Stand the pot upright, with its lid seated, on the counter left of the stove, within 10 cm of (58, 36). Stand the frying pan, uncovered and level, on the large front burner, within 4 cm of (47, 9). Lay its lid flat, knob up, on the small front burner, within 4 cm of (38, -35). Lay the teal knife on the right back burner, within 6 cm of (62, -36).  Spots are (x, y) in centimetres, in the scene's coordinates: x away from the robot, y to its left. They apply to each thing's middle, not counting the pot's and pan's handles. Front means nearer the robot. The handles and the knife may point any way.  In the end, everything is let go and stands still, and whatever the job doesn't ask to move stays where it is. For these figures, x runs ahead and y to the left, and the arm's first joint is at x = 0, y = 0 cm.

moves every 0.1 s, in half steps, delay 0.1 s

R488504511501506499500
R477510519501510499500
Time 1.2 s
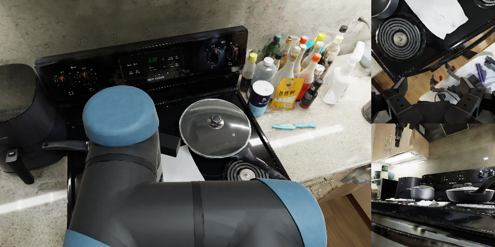C554 R479625287498600497596501473085

R447522545503524494500
R419532569506536492500
R387544596509550489500
R364554616510560488500
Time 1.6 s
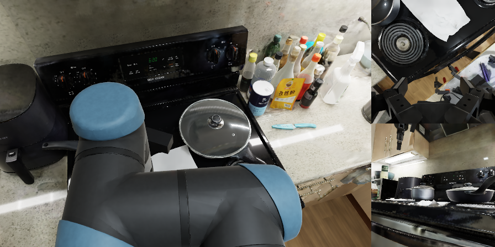C554 R473627293500600499593499463085

R347562629510568485500
R338566638510572485500
R334568639512574483500
R331570642512574483500
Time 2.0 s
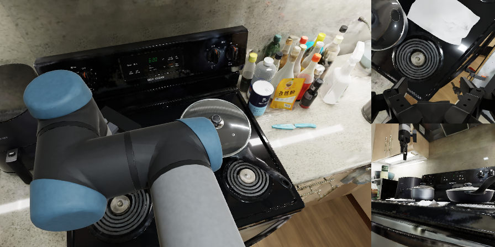C554 R455634309506600502579496438085

R331572642512574483500
R331572642512574483500
R331572642513574485500
R331572642515576483500
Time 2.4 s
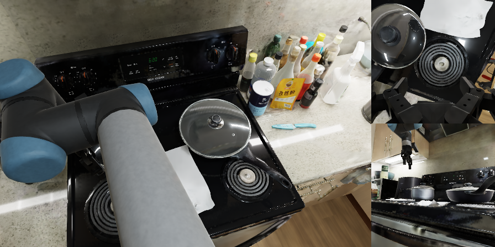C554 R435642326514599504556495417085

R333572640512574483500
R334572636512574483500
R350566624510568485500
R363560611509560486500
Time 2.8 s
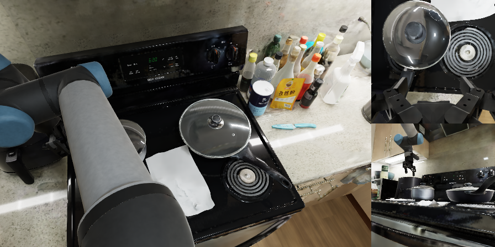C554 R417649341521598504531497405085

R395550587507548487500
R419540566506536492500
R448528541504524493500
R470518523502514496500
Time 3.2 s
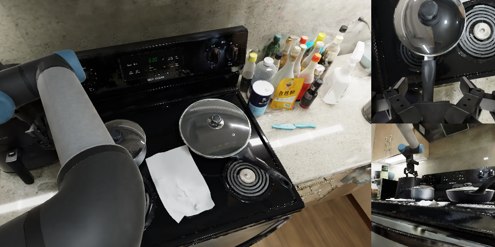C554 R403654353526597502510500400085

R483512511500508497500
R493508504
R497506500
R499506499
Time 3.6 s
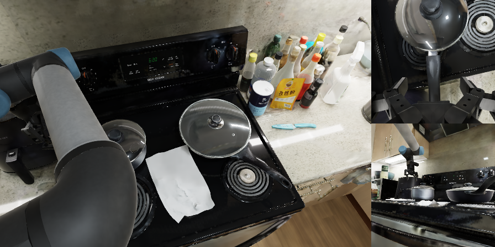C554 R400656355527596502505500400085

R500506497
R501504499
hold
hold
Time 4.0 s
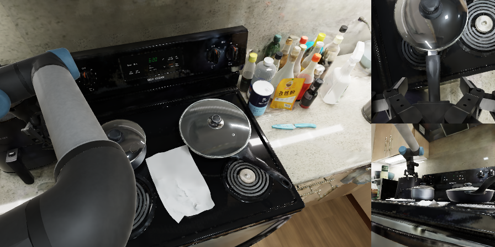C554 R400656355528596501505500400085

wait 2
R503518500
R506534500500498500500
R513576502500496500500
R517614503500494500500
R525640503500494500486
R531656504500494500486
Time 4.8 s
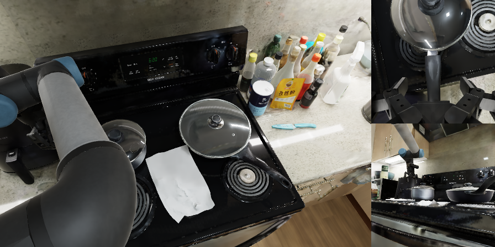C554 R402666355528596502507500400085

R534644504500496500478
R532626502500498500478
R528600503500498500489
R524576502500500500491
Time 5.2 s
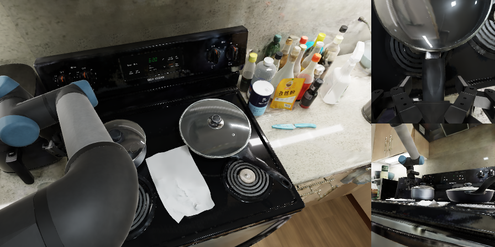C554 R405682356528596502508500400064

R516552502500500500460
R511532500500500500460
R507518502500500500460
R504510502500500500460
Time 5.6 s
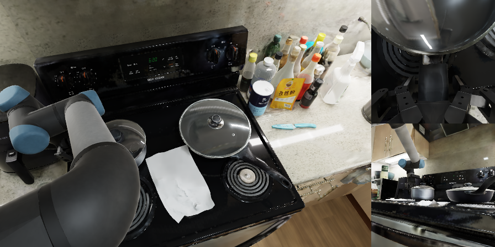C554 R407688356528596502508500400055

R503506500500500500460
R503504500500500500465
R503504500500500500478
R501502501500500500478
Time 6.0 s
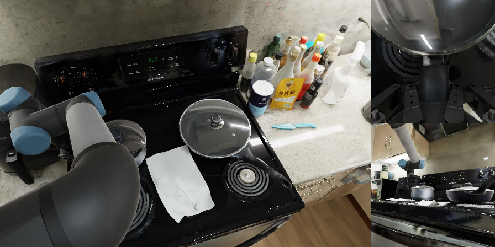C554 R407689356528596502508500400016

R501492501500500500489
R500480500
R500460500
R499442501
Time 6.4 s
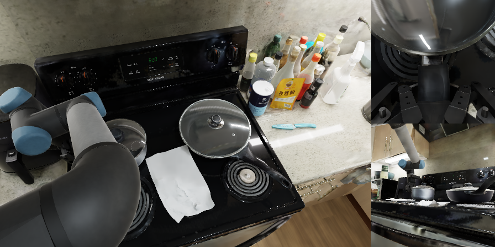C554 R408689356528596502508499400001

R497436503
R496436504
R496448504
R496458504
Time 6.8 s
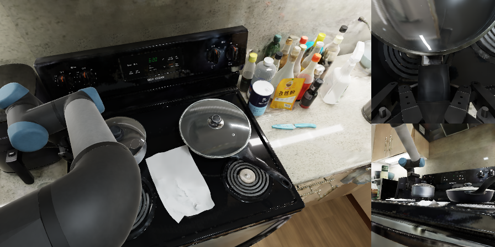C554 R408684355528596501508499400000

R496468504
R496474507
R496476507
R496480507
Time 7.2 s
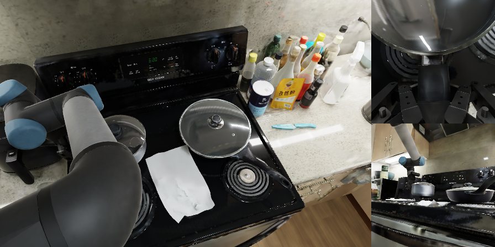C554 R408682355528596501508499400000

R496484504
R499492501
hold
hold
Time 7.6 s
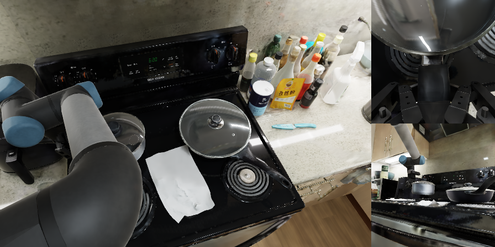C554 R407679356527596502508500400000

R501504499
R501506499
R501506499
R499506476499492499500
R495506455499486499500
R488504404499464499500
R479502357500448500500
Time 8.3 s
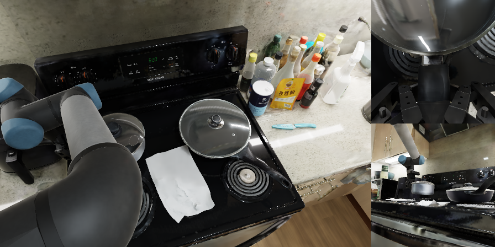C554 R407680353527596503512500401000

R463500311500424500500
R448500278500408500500
R435500267500394500500
R428500265500388500500
